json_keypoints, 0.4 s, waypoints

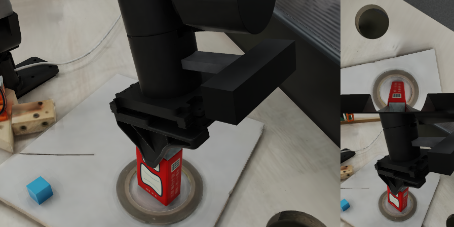R 337 -30 77, 27 -4 -96, -14 -99 1, 21. Camera 490 -256 358, -40 66 -64, 85 53 1
{"arm": {"points": [303.8, -24.5, 191.8, 339.5, -9.5, 76.4, 333.7, -50.1, 76.6]}}

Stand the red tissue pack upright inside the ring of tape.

{"arm": {"points": [303.7, -25.1, 190.3, 338.2, -15.5, 74.8, 334.0, -45.1, 75.0]}}
